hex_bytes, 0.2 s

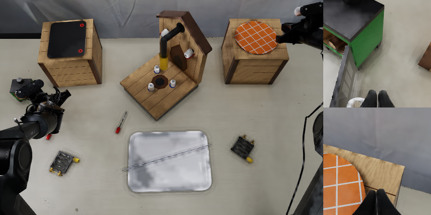R 393 656 614, -30 53 79, 94 0 35, 0. L -401 797 425, -45 67 59, 80 1 60, 0. Camera 852, -1 89 45, 100 1 0

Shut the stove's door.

800800800800800800FFF7CD6FB7CF71080D903FFF
